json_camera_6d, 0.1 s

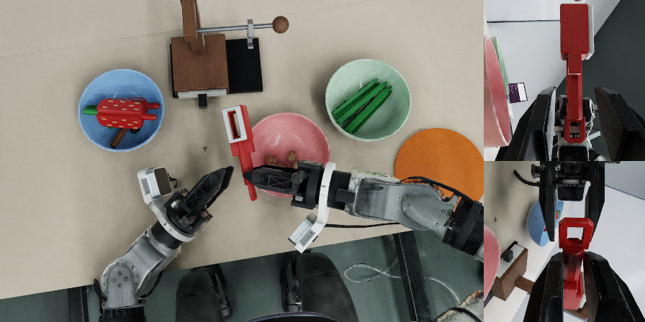R 16 15 695, -94 -18 29, -30 8 -95, 15. L -28 17 707, 66 -71 -26, -29 8 -95, 29. Camera 816, 0 -19 -98
{"right": {"position": [0.016, 0.015, 0.695], "rotation": [-0.144, 0.982, 0.125, -0.303, 0.076, -0.950], "gripper": 0.015}, "left": {"position": [-0.028, 0.017, 0.707], "rotation": [-0.695, -0.702, 0.154, -0.291, 0.080, -0.953], "gripper": 0.029}}

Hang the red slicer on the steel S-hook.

{"right": {"position": [0.016, 0.015, 0.695], "rotation": [-0.146, 0.982, 0.124, -0.302, 0.075, -0.950], "gripper": 0.000}, "left": {"position": [-0.034, 0.024, 0.712], "rotation": [-0.694, -0.704, 0.151, -0.279, 0.070, -0.958], "gripper": 0.030}}
